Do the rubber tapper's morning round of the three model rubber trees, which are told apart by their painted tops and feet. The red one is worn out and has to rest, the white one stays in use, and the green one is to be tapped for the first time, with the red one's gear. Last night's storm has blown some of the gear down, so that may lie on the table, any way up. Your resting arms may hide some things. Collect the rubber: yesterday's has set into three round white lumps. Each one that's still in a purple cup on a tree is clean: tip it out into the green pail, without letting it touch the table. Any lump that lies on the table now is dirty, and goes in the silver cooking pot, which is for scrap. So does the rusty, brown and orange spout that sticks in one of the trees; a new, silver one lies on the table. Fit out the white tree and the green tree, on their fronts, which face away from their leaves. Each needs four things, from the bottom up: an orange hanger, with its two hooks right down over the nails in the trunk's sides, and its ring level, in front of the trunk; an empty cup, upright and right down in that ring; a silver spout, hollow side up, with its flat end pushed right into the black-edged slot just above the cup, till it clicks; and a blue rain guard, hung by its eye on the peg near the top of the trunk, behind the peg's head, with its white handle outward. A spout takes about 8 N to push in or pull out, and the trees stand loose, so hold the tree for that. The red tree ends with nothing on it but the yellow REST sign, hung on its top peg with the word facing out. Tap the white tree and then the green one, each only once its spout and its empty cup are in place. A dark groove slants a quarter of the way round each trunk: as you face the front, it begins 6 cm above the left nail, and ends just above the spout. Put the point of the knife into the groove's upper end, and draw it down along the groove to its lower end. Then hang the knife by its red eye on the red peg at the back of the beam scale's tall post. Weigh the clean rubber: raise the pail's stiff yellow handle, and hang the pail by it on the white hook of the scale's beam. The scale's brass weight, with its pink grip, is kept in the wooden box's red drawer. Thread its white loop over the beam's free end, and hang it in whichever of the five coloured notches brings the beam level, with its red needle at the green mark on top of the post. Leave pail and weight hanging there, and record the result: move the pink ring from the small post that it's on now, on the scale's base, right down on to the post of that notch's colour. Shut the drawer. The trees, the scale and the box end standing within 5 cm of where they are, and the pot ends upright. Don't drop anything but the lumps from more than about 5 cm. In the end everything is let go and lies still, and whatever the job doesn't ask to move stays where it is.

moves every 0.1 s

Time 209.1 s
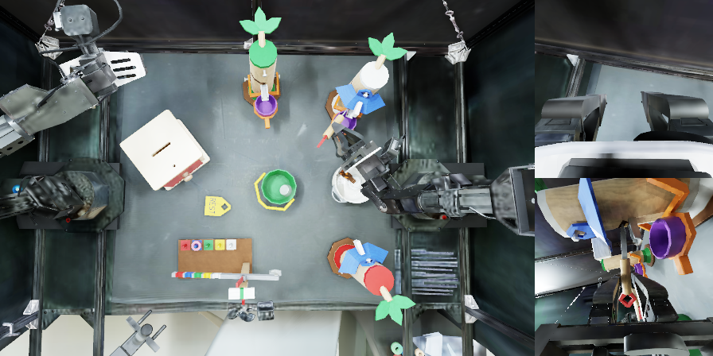C586 R541678296447514584497598482016 L418663329487576564402500481034

R507501498499497501490
R506501498499497501490
R505501498499497501490
R503500499
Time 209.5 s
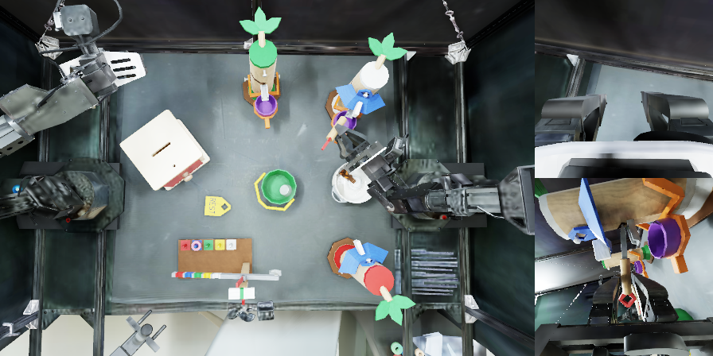C586 R543678295443514581496598480016 L418663329487576564402500481034

R502501500
hold
R502501502
R501501501
R501502501
R501501501
R502501502
R501502501
R501502501
R501501501
R501502501
R501502501
R501501501
R501501501
R501501501
R501502501
R501501501
hold
R501501501
R501501501
R501501501
R495501498501502499490
R491501496502503498490
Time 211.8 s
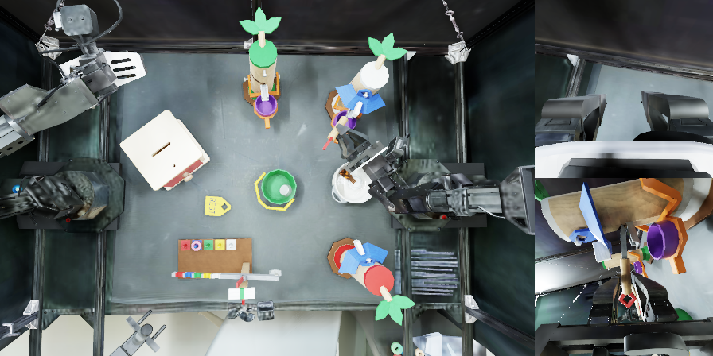C586 R543678295444514582496598480016 L418663329487576564402500481034

R486499497503505498490
R484499500504507498490
R486499506504509498490
R487500509504511497490
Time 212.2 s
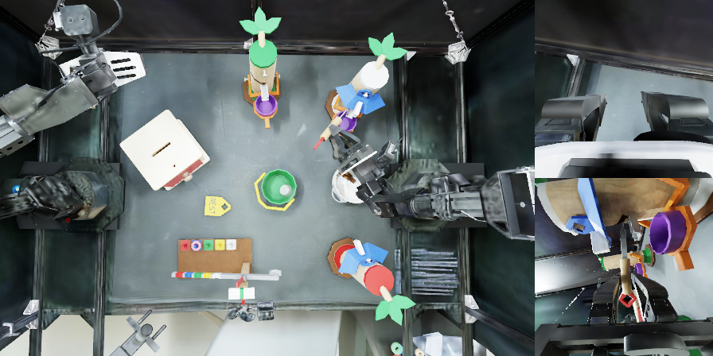C586 R539678295451513587498599485016 L418663329487576564402500481034

R488499511504511497490
R488500512503511497490
R489499512503510497490
R489499513504510497490
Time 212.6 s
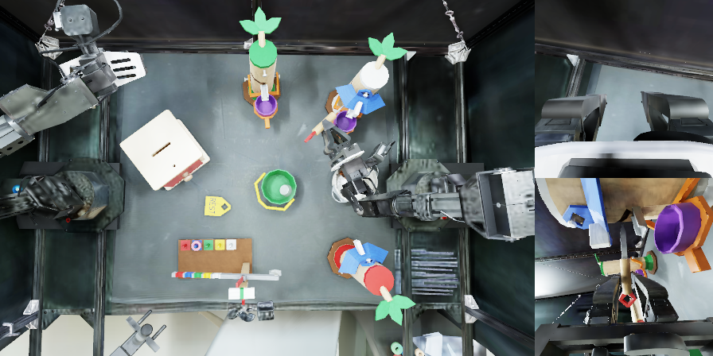C586 R536678298462511592501599489016 L418663329487576564402500481034

R490500514504511497490
R490499514504511497490
R490498514503511497490
R491499515503511497490
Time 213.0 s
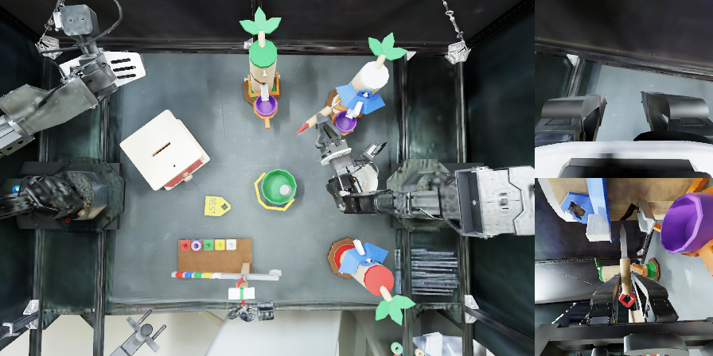C586 R533678303474508596505600493016 L418663329487576564402500481034

R492499516503511497490
R493499516503511497490
R493499516503511497490
R493498516503511496490
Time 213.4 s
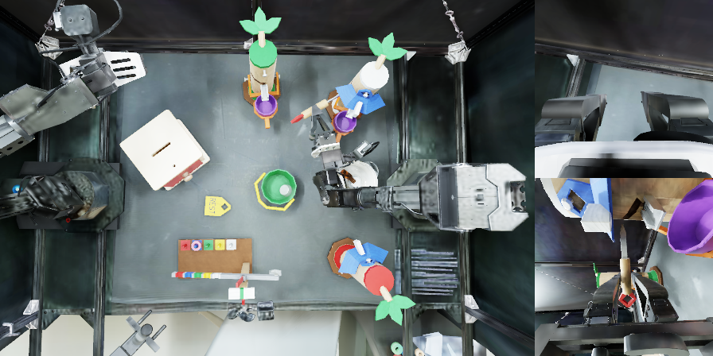C586 R531679308487506599509599495016 L418663329487576564402500481034

R495498517502512496490
R496498518502512496490
R498498519502512496490
R498498519503512496490
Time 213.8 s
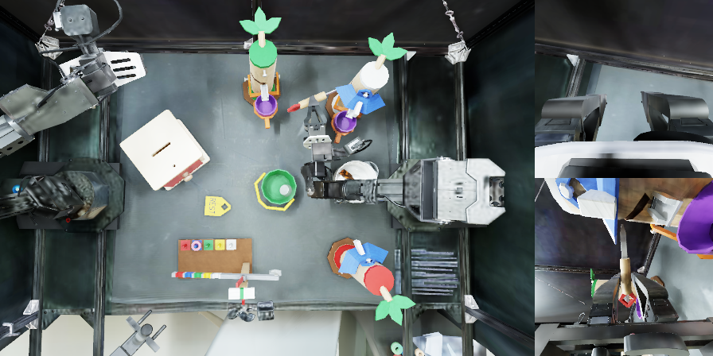C586 R530679314501504600515599496016 L418663329487576564402500481034

R501497517502510497490
R502496514501506498490
R502496509501503500490
R500496505
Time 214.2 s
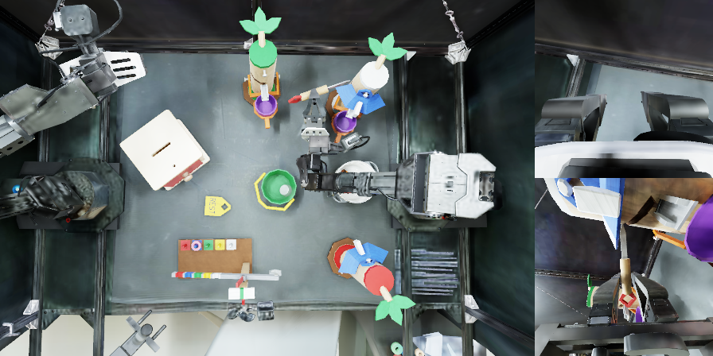C586 R531679318507502600518598496016 L418663329487576564402500481034

R498497503
R497497502
R498497502
R498497502
R498496502
R498497503
R498497502
R498497502
R498497502
R498497502
R498497502
R497496502
R499497502
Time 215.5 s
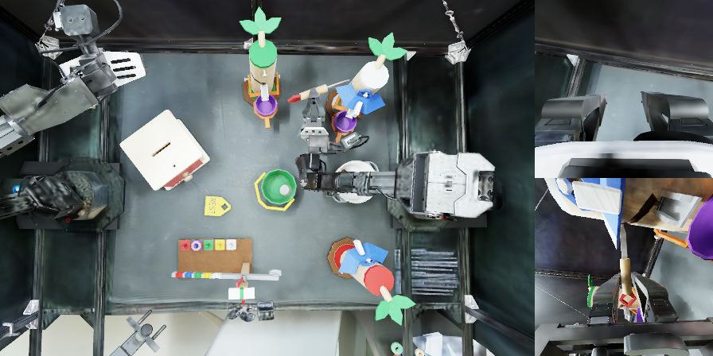C586 R531679318508502600518598497016 L418663329487576564402500481034

R500498502
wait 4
R499498501
R498498500
hold
hold
hold
R501500497
R501501494499501500490
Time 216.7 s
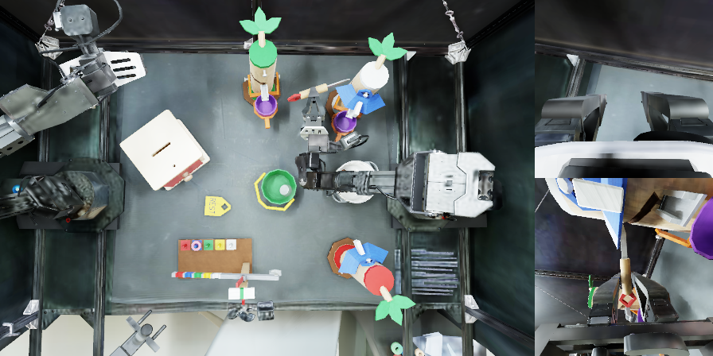C586 R531678318508502600517599497016 L418663329487576564402500481034

R503502494499502499490
R503502495
R501502496
R500502497
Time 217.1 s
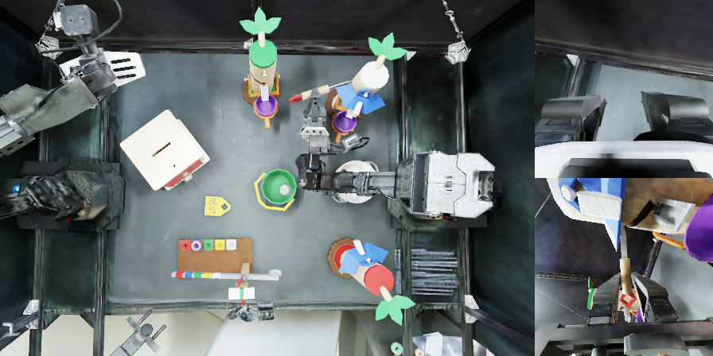C586 R532679318510502599517598496016 L418663329487576564402500481034

R501502497
R500502497
R500502497
R499502497
R500502497
R500502497
R500502497
R500501497
R500502497
R500502498
R500502498
R500502498
R500502498
R500502498
R501502498
R500502498
R500502498
R500501498
R500502498
R500502498
R500502498
R500502498
R501502498
R500500497499499500490
R500499495499498501490
R501498494498497502490
R501499492498496502490
R502500491498495502490
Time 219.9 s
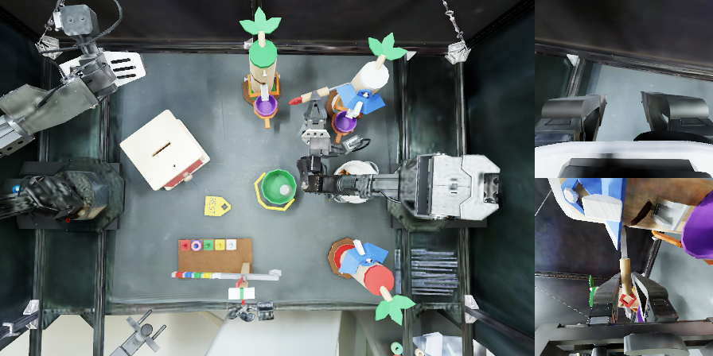C586 R532678316508504600515599495016 L418663329487576564402500481034

R502500490498494502490
R502500491498494502490
R502499492498494503490
R502499492498494503490
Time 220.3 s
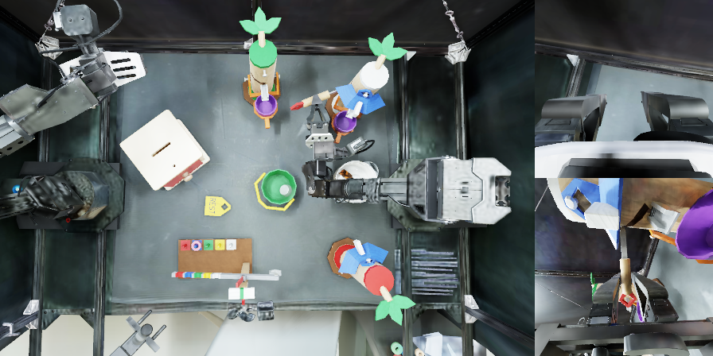C586 R532678313501506600513599494016 L418663329487576564402500481034

R502500492498493502490
R502500492499493502490
R501500492499494502490
R501500491499494503490
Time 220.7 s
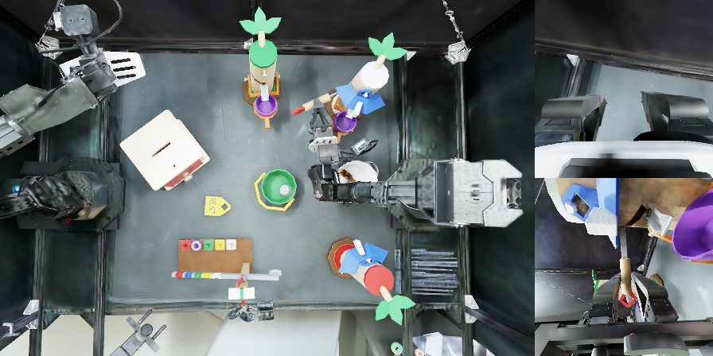C586 R532678311495507600511599494016 L418663329487576564402500481034

R502500491498494502490
R504501491498494502490
R503501491498494502490
R502501494499495501490
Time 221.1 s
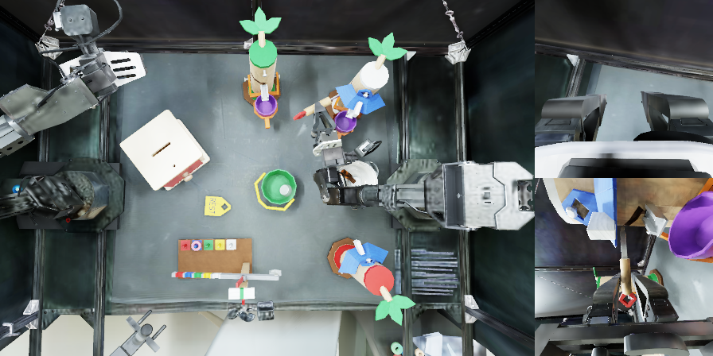C586 R532678309488508599508599493016 L418663329487576564402500481034

R503501496499496501490
R502501497499497501490
R502501498
R501501497
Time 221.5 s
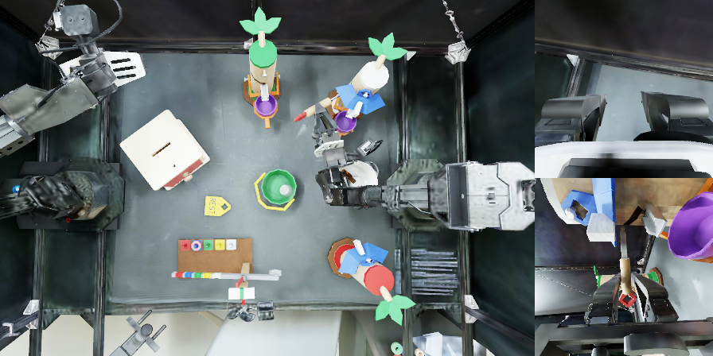C586 R532678308486509599507599492016 L418663329487576564402500481034

R501501497
R502501498
R502502498
R502501498
R501501498
R502501498
R502502498
R502502498
R502501498
R502502499
R502501498
R502502498
R502501498
R502501498
R502502498
R502501498
R502502498
R502501498
R502501498
R502502499
R502502498
R502502498
R503502497500498500490
R504502496
R505503494499496500490
R505502493499495500490
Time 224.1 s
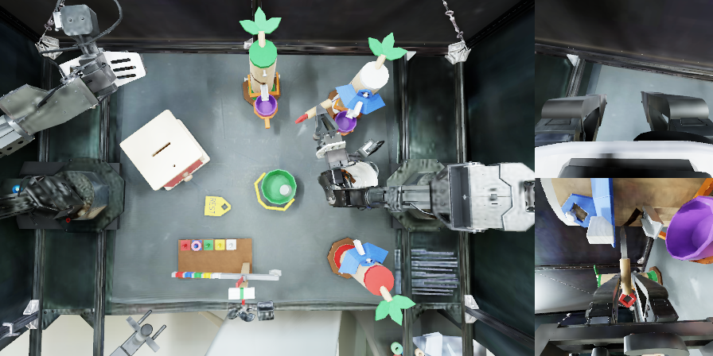C586 R533678307483509598507599492016 L418663329487576564402500481034

R505502492498494501490
R505502492498494501490
R505502492498494502490
R506503492498494501490
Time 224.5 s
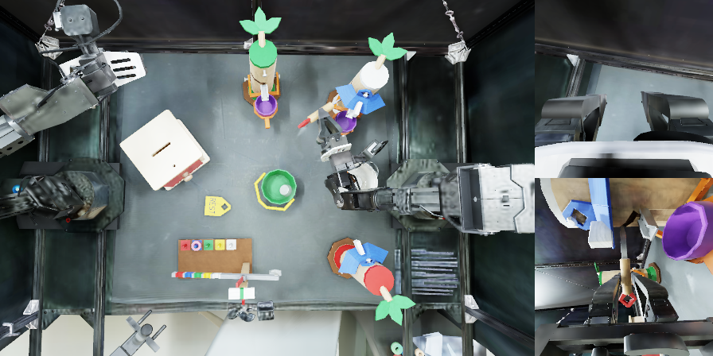C586 R534678305477510597505599491016 L418663329487576564402500481034

R505502492498493501490
R506502492498493501490
R506502493498494501490
R506502493498494501490
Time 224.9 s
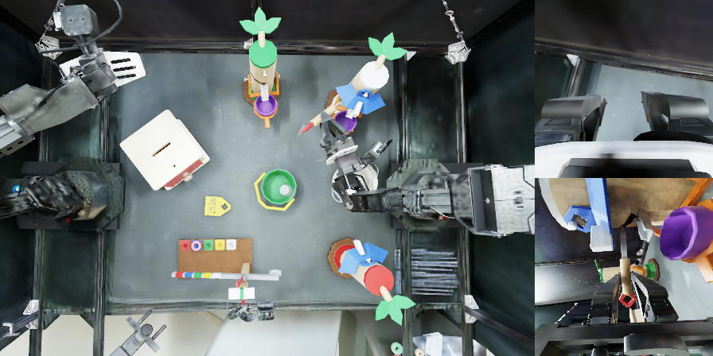C586 R535678303470511595503599490016 L418663329487576564402500481034

R506503493498494501490
R507504493498494501490
R506503494498495500490
R505502495498496500490
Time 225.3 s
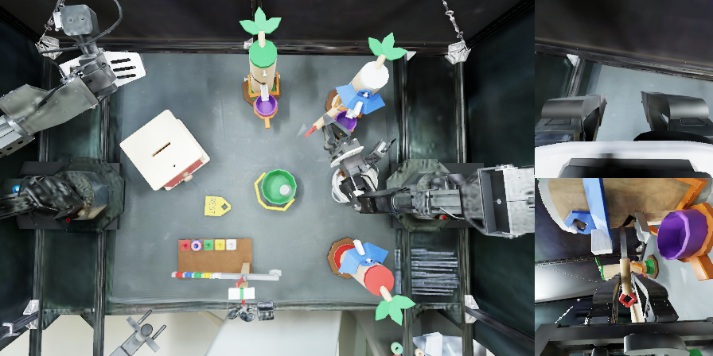C586 R537678301464512593501599488016 L418663329487576564402500481034

R503502496499497500490
R503503497
R502503498
R503504499
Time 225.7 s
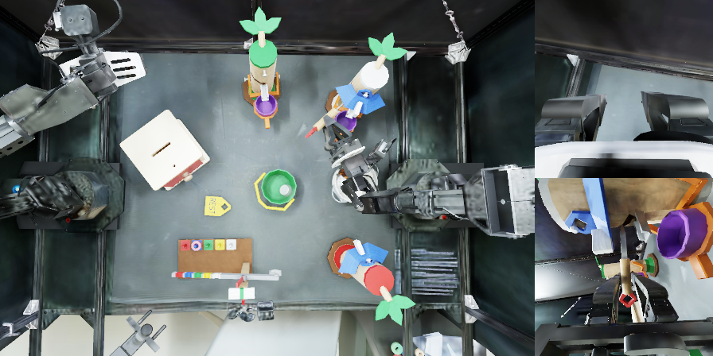C586 R537677300463512592501599488016 L418663329487576564402500481034

R503503499
R503504499
R503503498
R504504499
R503504498
R503504498
R503503499
R503504499
R503504499
R503504499
R503503499
R503504499
R503504499
R503503499
R503504499
R504504499
R503503499
R503503499
R503504499
R503504499
R503504499
R504504497499498499490
R506504497498498500490
R508504495498496500490
R507504494498495500490
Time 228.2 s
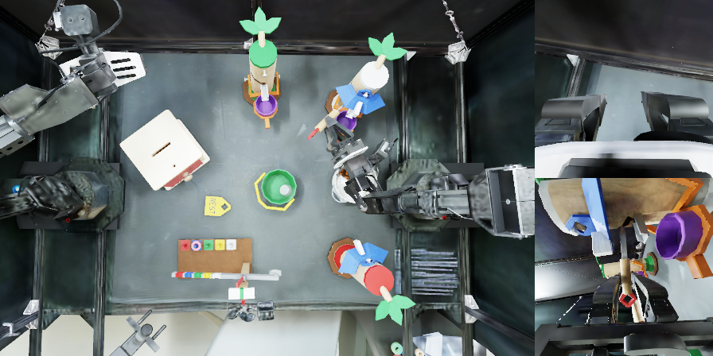C586 R538678300460512591499599486016 L418663329487576564402500481034

R507504494498495500490
R507504494498495500490
R507504494497494500490
R507504494497494500490
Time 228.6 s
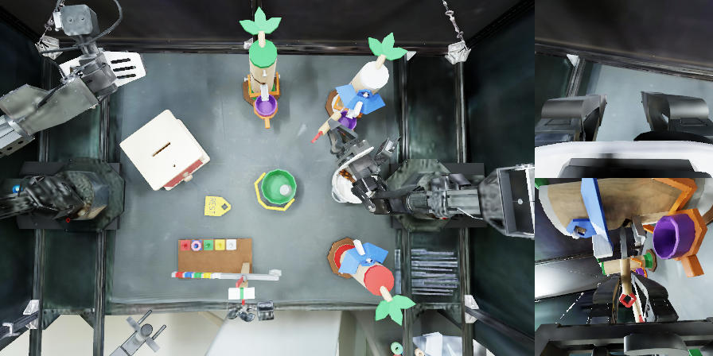C586 R539677298455514588498599484016 L418663329487576564402500481034

R508505495498495500490
R509505495498495500490
R509505496498495500490
R509504498498495500490
